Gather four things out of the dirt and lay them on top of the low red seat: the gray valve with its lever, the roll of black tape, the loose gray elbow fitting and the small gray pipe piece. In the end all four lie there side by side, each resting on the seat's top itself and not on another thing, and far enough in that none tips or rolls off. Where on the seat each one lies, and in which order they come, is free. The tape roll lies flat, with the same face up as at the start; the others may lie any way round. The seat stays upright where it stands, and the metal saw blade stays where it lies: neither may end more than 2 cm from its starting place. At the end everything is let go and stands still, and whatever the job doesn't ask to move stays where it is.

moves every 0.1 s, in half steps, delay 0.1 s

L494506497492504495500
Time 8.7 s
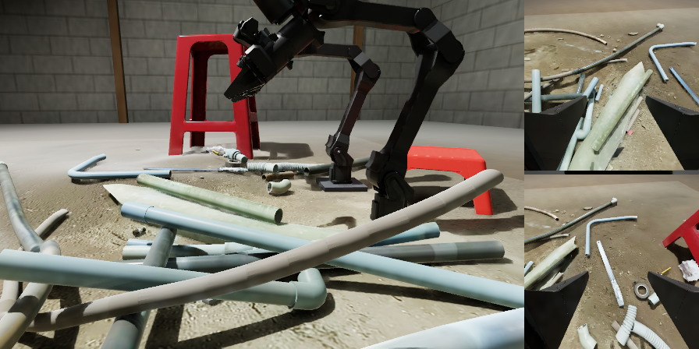C512 R479500519424565497497501600086 L485497416423564494493501600086

L490514495487510493500
L481530490471522483500
L471540485462532478500
L464548481454540472500
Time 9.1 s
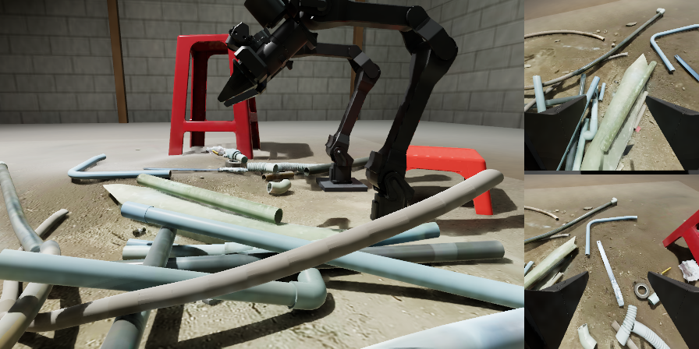C512 R479500518424565497497501600086 L482501415428569493504514599086

L462550478454544472500
L462552478457548470500
L464552477457548470500
L464550475461550468500
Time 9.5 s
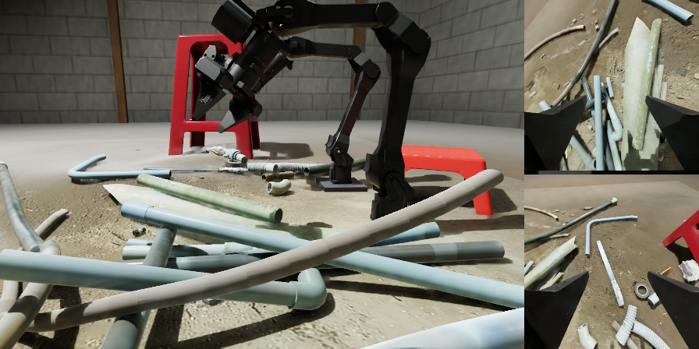C512 R479500518424565497497501600086 L475511412440579492535536587086

L464552475463552468500
L462552472467556469500
L464552475469556467500
L464552475473558467500
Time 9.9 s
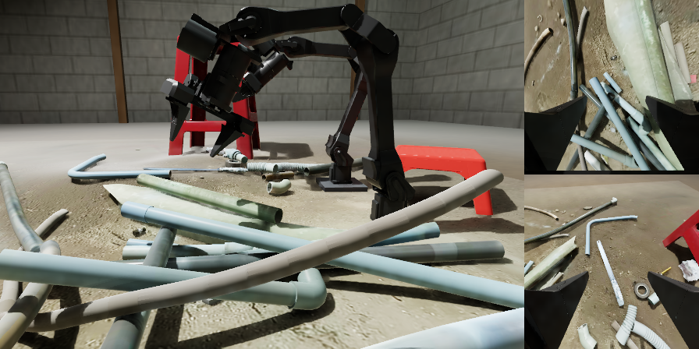C512 R479500518424565497497501600086 L467523407458590490575541551086

L464552473477558468500
L464552473481560468500
L464552473481562468500
L467550471485560470500
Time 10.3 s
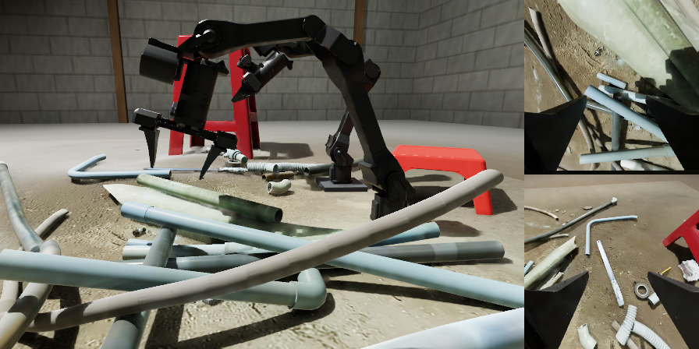C512 R479500518424565497497501600086 L460534402475596490596526510086

L469546471489558471500
L478534482494542477500
L487520487497526486500
L495508493498510496500
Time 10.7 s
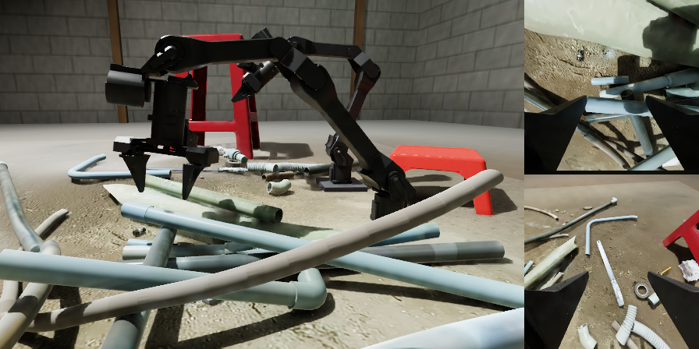C512 R479500518424565497497501600086 L455542398489599491597509475086

L496502496
L498502500
hold
hold
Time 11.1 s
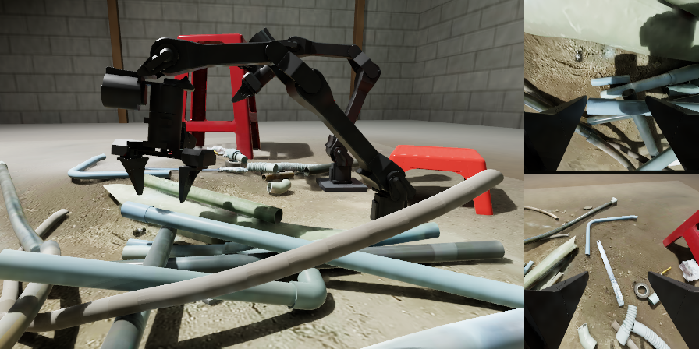C512 R479500518424565497497501600086 L454544397490599491596507471086

hold
L504504500500500498493
L508508501498500498493
L516516501496498498482
L522522504492498495482
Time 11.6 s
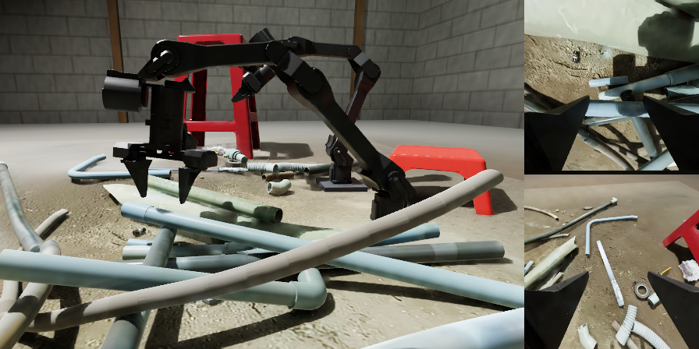C512 R479500518424565497497501600086 L456545397491599490596506472073

L526528504491498493471
L528528505491496493487
L528530505492496495469
L528528505492496495488
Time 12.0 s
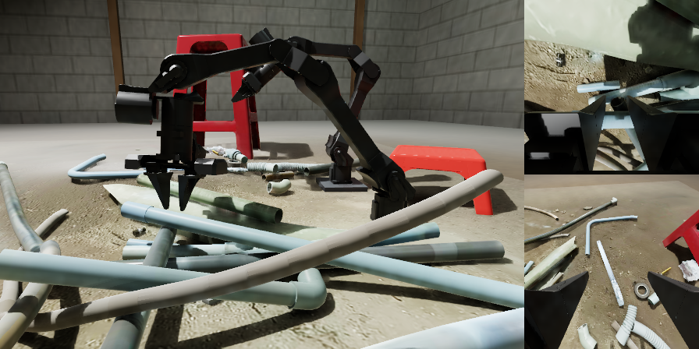C512 R479500518424565497497501600086 L461550398496599484596500473029

L524538502492496495477
L520550500492498495500
L506558497494498495491
L494558495
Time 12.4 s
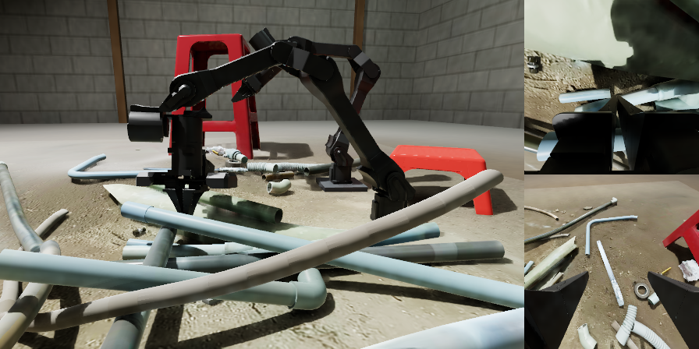C512 R479500518424565497497501600086 L465559398499598479597495475000

L493546493
L494536495
L492522499
L494518501
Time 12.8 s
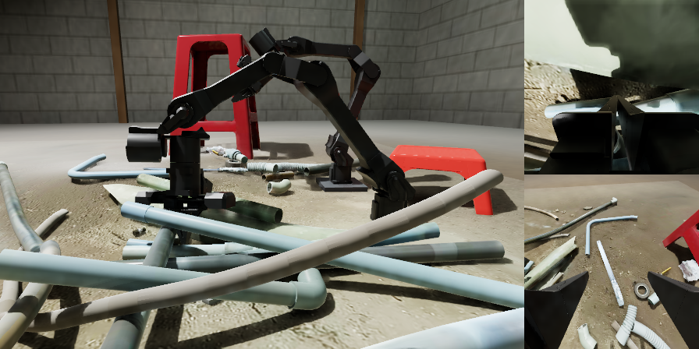C512 R479500518424565497497501600086 L464567397500598479597495476000

L491508505502500500500
L487500511
L482496516506498503500
L480500520510496501500
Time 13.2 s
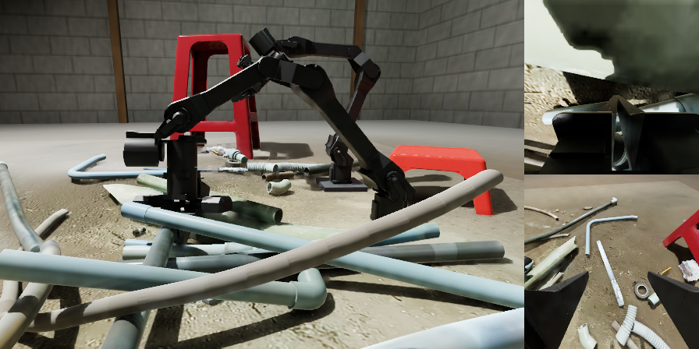C512 R479500518424565497497501600086 L463569398500598479597495476000

L480500520512494501500
L480500522512494501500
L480498522510494499500
L478498522510494499500
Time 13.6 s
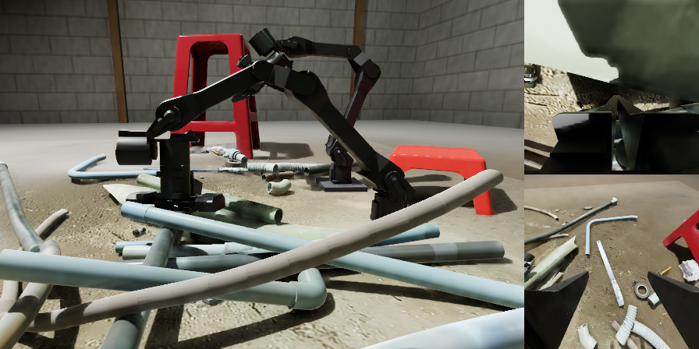C512 R479500518424565497497501600086 L458569403500599487598497480000

L478498522510494499500
L482500522510494499500
L484494519508494499500
L489486515508496499500
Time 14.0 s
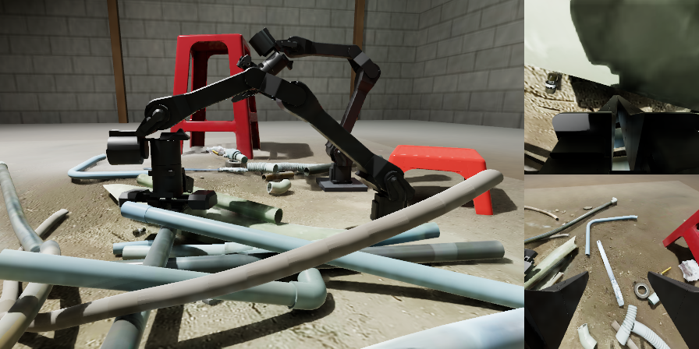C512 R479500518424565497497501600086 L454568407502600493599497484000

L493466507504498502500
L500452502
L492442499497506508518
L482438498493512513518
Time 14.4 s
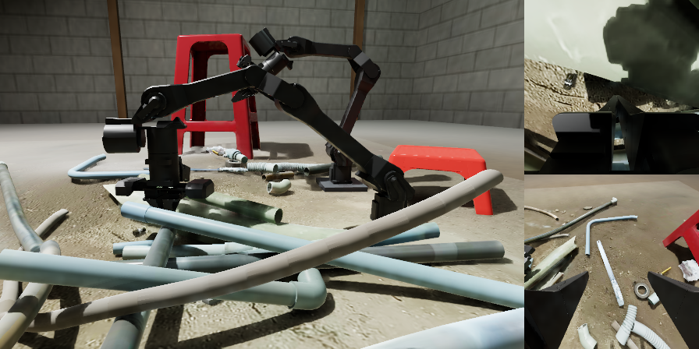C512 R479500518424565497497501600086 L453561408500600496599499485002

L482452496491514513536
L479462492491516513519
L481472492491516509531
L481472492489516509519
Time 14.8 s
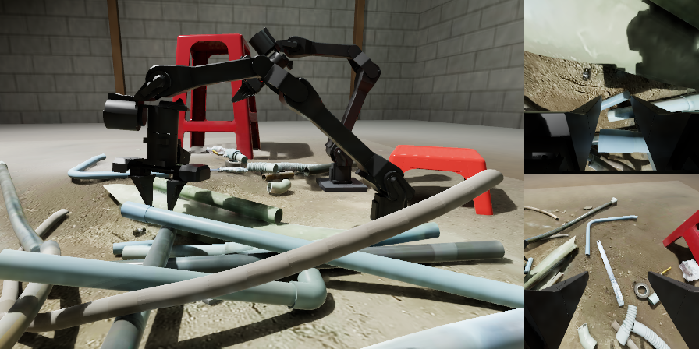C512 R479500518424565497497501600086 L449553408491599491597506475047

L481472492489514511528
L482474496489514511516
L486480497493510507515
L492488495496506504505
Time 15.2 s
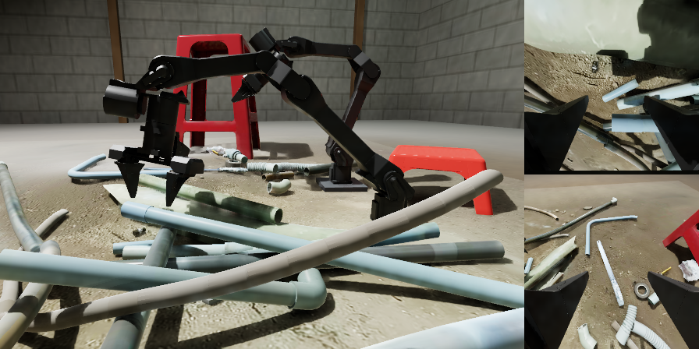C512 R479500518424565497497501600086 L446548406484598485593510465082

L496496498
hold
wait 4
L504502498500500498493
L508504499502500498493
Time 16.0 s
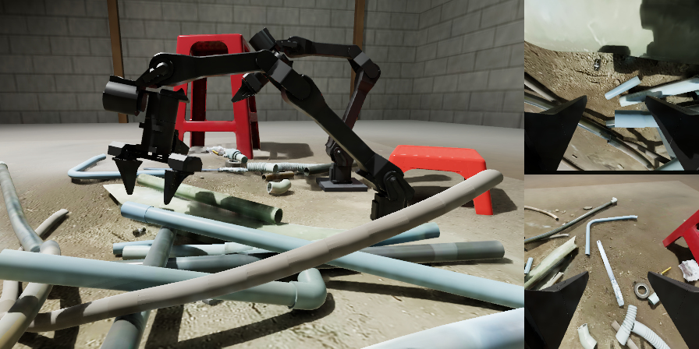C512 R479500518424565497497501600086 L445547406482597484592511463083

L521512494505500494481
L529518491507498493482
L533520491509496491471
L533520491509496491487
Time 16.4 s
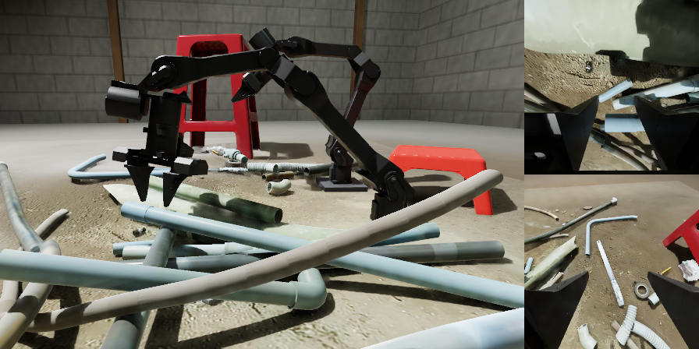C512 R479500518424565497497501600086 L449549405486598486593508464051

L535520491509498491468
L537522491507498491488
L531532491507496493473
L529546493507496493491
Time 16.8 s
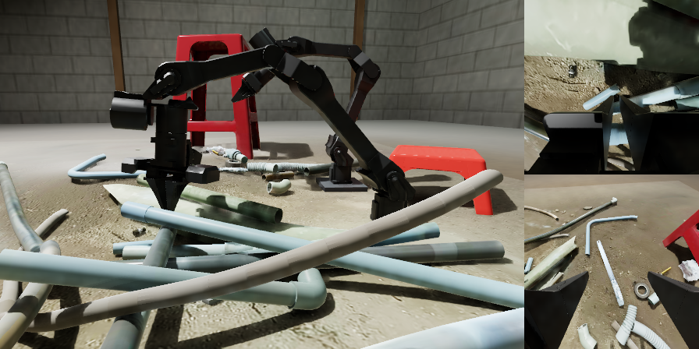C512 R479500518424565497497501600086 L457553403493599492594504467007

L518556496505498494500
L506558501
L502548502
L500536500
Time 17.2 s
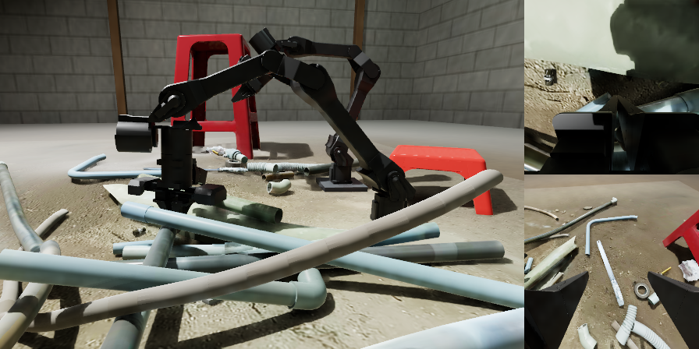C512 R479500518424565497497501600086 L460564402496600495595502469000

L498522500
L496516504
L491508507
L487502511
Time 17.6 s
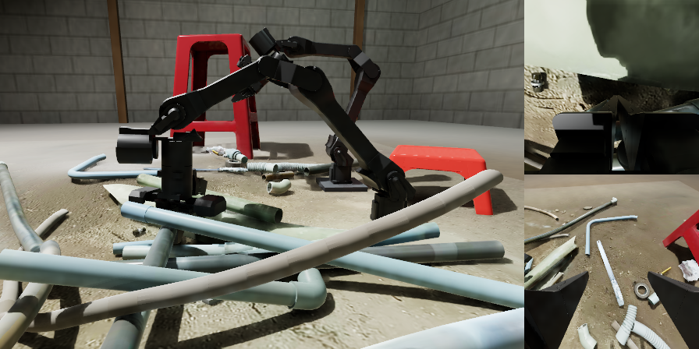C512 R479500518424565497497501600086 L459568402496600495595502469000

L481500512
L478498516
L478498518
L478498518
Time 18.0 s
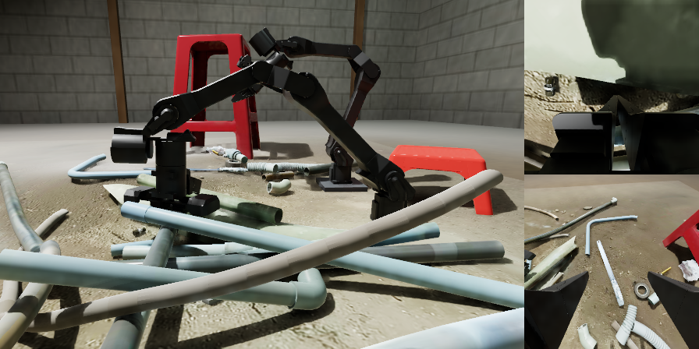C512 R479500518424565497497501600086 L455568405496600495595502468000

L476500516
L476500516
L481494514502500502500
L487488513
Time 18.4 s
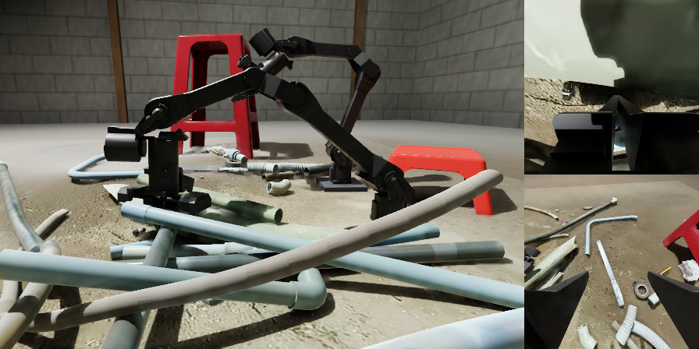C512 R479500518424565497497501600086 L451568408496600495595502468000

L493470505
L498452502
L494440497495500506517
L488438495493500511517
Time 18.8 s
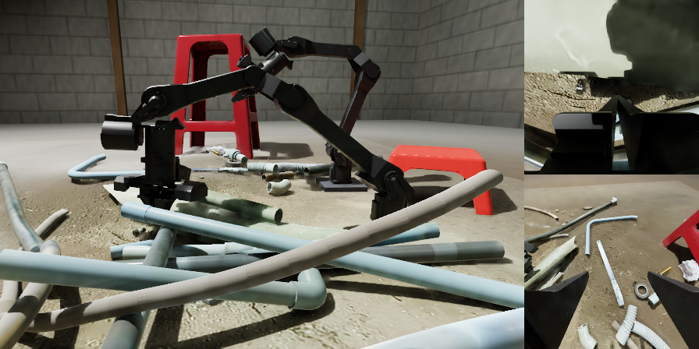C512 R479500518424565497497501600086 L449561409495600495595504468001

L487452493491500511536
L489464491491500511519
L489470491491500509532
L489474491491500509519
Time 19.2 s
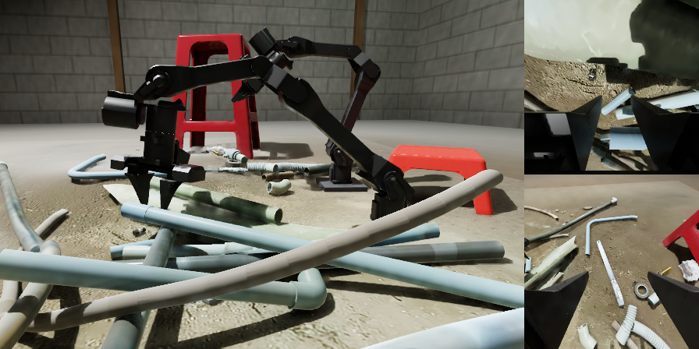C512 R479500518424565497497501600086 L447552408487599489594509468046

L489474489489498509529
L489476491491498509516
L491482491493498507515
L494488495495500506505
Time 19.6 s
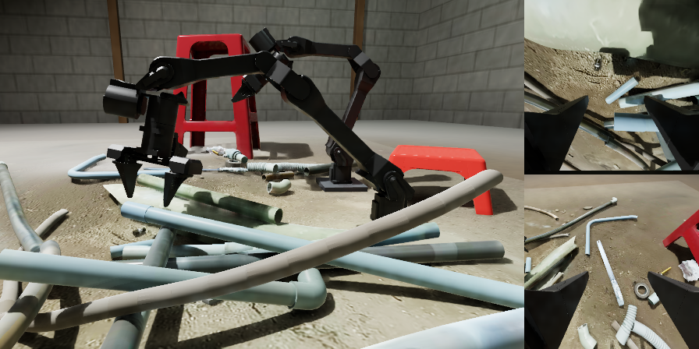C512 R479500518424565497497501600086 L444548406482597483594512468082

L498494500498500502505
hold
hold
hold
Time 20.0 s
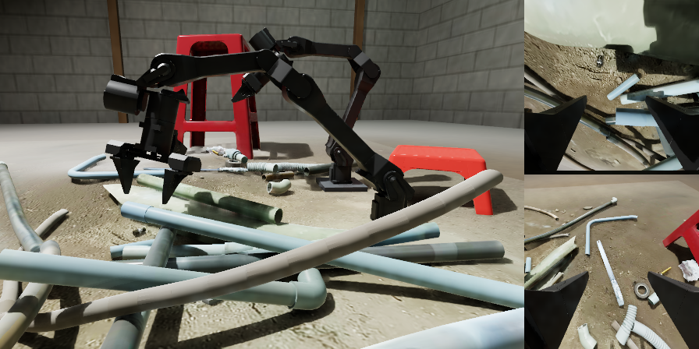C512 R479500518424565497497501600086 L444546406480596482594513468086

hold
L503512494498500496495
L505518488497500494495
L512544481495500488488
L514562473493498485489
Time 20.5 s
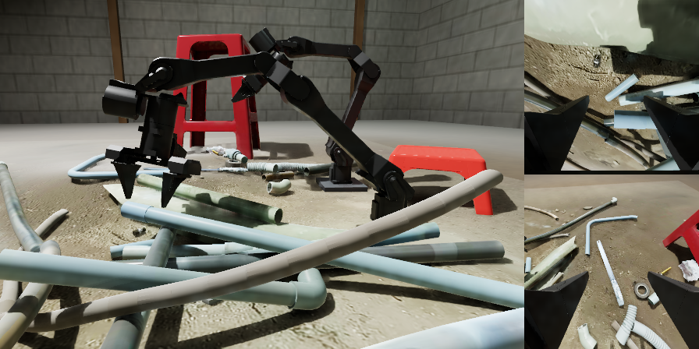C512 R479500518424565497497501600086 L445549404483597480594510468076

L510570481495498489495
L505568490
L498546498
L498534498
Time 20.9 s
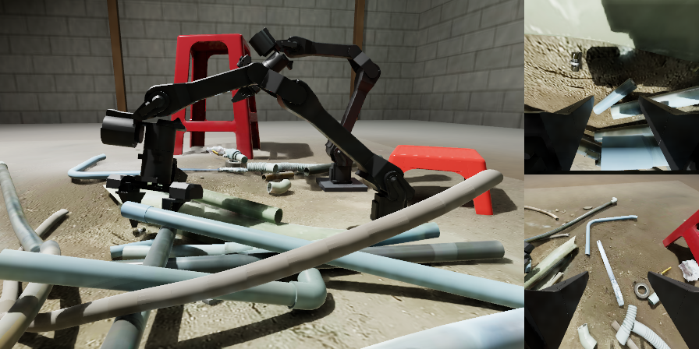C512 R479500518424565497497501600086 L447561401489597477595503469066

L498524502
L500524500
L502518500
L502518502
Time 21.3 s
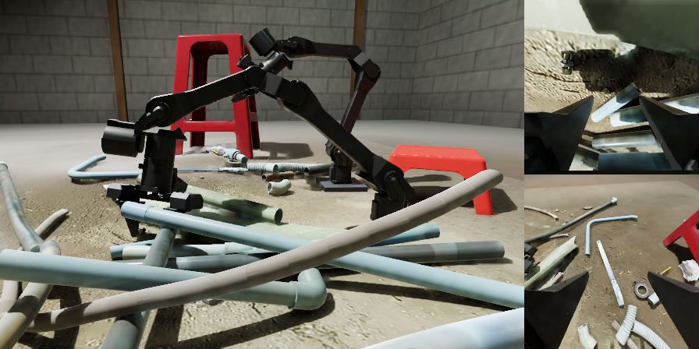C512 R479500518424565497497501600086 L446566400489596476595503469067

L499512506
hold
L496500504500506498500
L495500512500512498500
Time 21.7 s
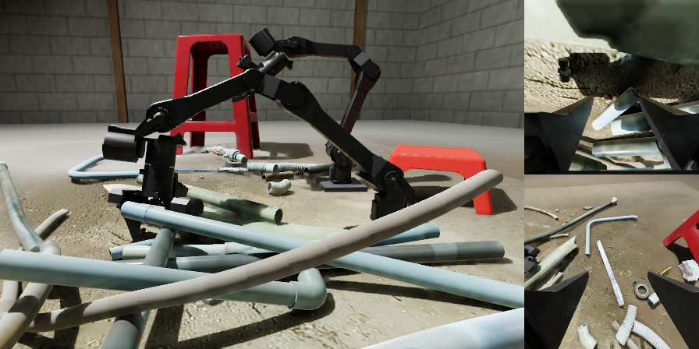C512 R479500518424565497497501600086 L446568401489597477595503468067

L492500519500518498500
L492502523500522498500
L492500521500520498500
L494502518500516498500
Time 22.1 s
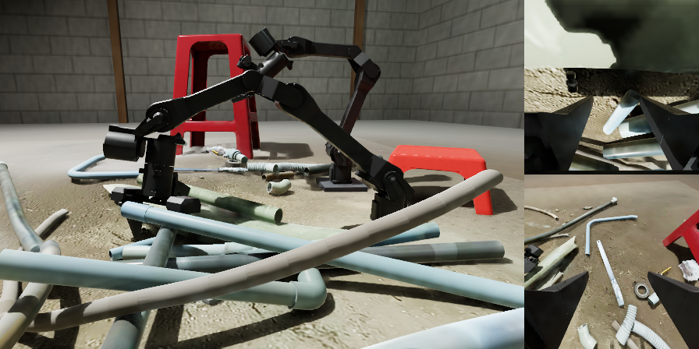C512 R479501518424565497497501600086 L445569405488597479590502456067

L495500510500508500460
L498498504500502500460
L500498500500500500460
L500500500500500500470
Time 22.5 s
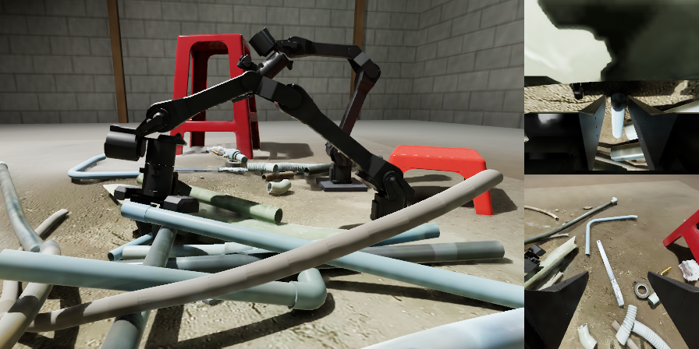C512 R479501518424565497497501600086 L445569406487597480588501452030

L500500500500500500482
L500500500500500500484
L500500500500500500484
L500500500500500500484
L496484502504500500490
L489470509506502501490
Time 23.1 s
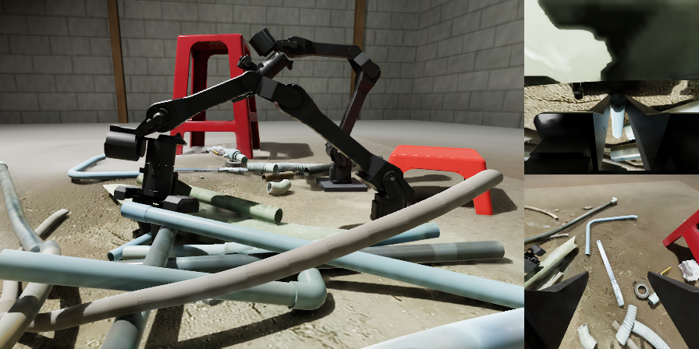C512 R479501518424565497497501600086 L444568406487597480588501452017

L476444516511502509490
L470428521514502517490
L479408514510502523490
L491396505502502522490
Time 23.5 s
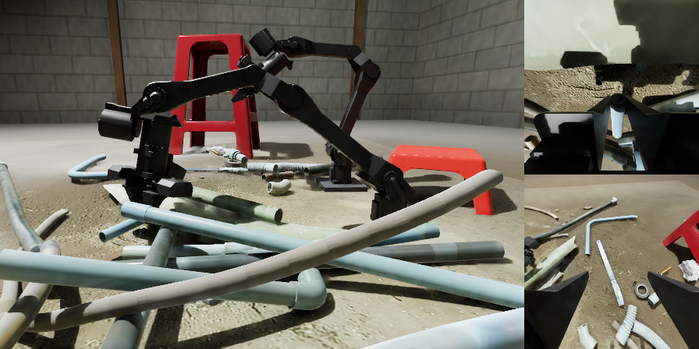C512 R479501518424565497497501600086 L440557409480597487587511451017

L498420498499502516490
L498446500499502512490
L500476502
L500492500
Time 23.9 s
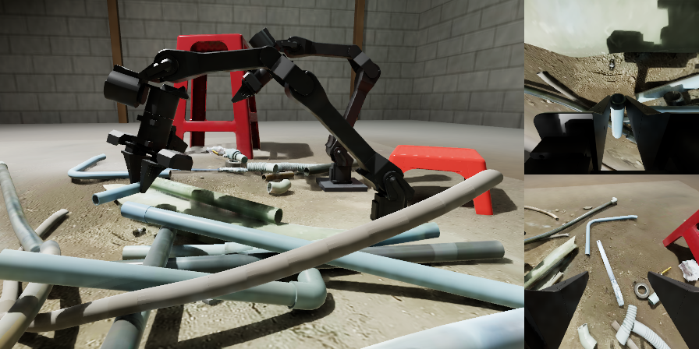C512 R479501518424565497497501600086 L439542409470594488585521451017

hold
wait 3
L507496515
L517494532502500500490
L540488568506500501490
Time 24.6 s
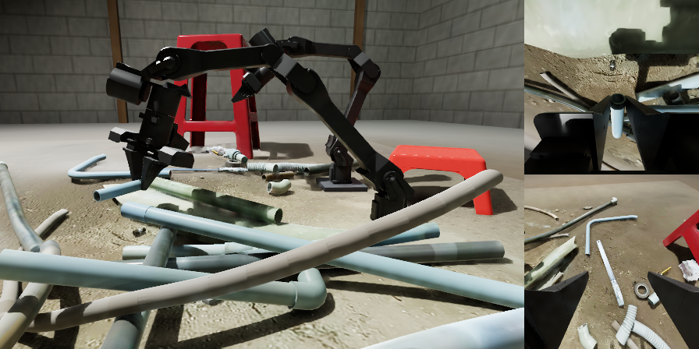C512 R479501518424565497497501600086 L440542410469594488584521450017

L558482590508500501490
L575478607510502499490
L583476606512502499490
L591474599512500499490
